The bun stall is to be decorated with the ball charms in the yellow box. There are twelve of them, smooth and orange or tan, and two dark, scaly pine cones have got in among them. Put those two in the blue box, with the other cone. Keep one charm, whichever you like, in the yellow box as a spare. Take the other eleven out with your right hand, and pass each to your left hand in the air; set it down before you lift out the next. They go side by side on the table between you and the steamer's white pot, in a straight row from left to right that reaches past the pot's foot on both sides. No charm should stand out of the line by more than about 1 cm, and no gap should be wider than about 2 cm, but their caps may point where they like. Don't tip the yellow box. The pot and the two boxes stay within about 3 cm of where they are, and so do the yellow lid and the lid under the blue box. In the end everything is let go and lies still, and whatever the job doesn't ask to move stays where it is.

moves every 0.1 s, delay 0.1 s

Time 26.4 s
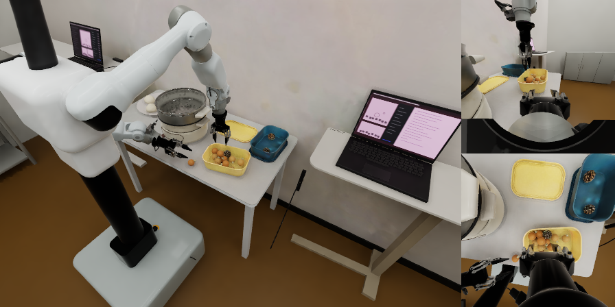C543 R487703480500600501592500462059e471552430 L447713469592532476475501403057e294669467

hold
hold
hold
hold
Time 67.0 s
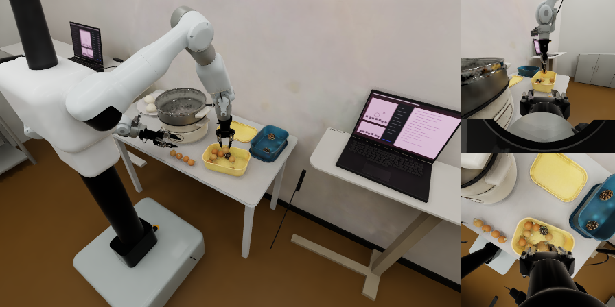C543 R489705473500600502600500503035e472550428 L434702479595531492491501400061e279664463

R466496503499501499490 L510497491499497500505e508507487
R464497504500502500490 L511498491499498500505
R463497505 L511501492
R464497505500501500490 L511503494499499501500
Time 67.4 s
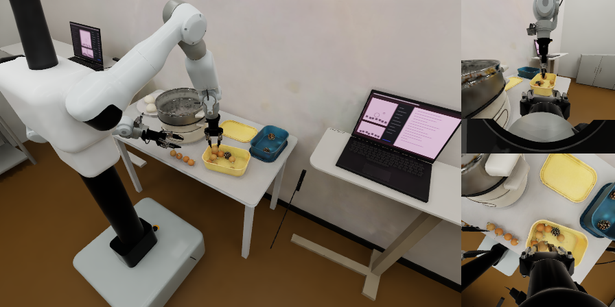C543 R476705474500600501600500501035e467547432 L439701476595531495494501400065e283666460

R464496505500502500490 L513503497
R464496505 L514501499
R464497505500501500490 L513503500
R467497504e501501500 L511504500
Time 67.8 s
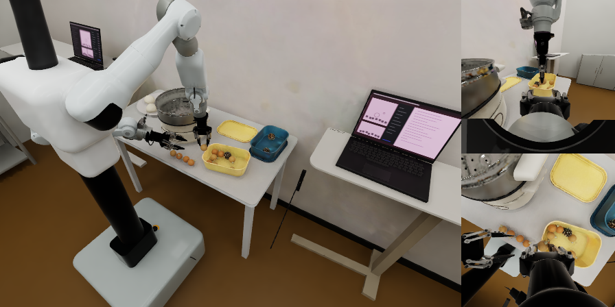C543 R462704476500600501600500497035e464545434 L444701475595531495495500400065e287668459

R478498502e507504495 L507504500
R480499501 L505503500
R482500500500501501490 L505502500
R482500501 L505501500
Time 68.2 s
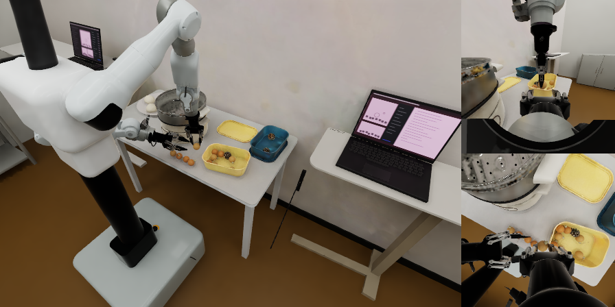C543 R454703477500600501600500496035e465546434 L446703475595531495495500400065e290669459

R485500500e507506497 L504501500
R490500500e511508494 L502501501
R490500500 L502501501
R492500499 L503501500
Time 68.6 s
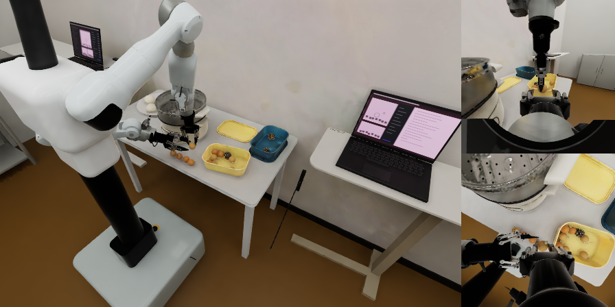C543 R450703477501600501600499497035e466547434 L447703475595532495495500400065e291670459

R491500499 L504501500
R492501500e506506498 L503501500
R492501500e508508497 L503501500
R492501499 L503501500
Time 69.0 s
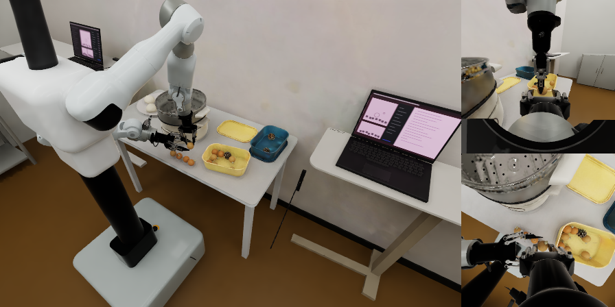C543 R447703477501600502600499497035e466548434 L449703475595532495495500400065e292670459

R495500499 L502501500
hold
hold
hold
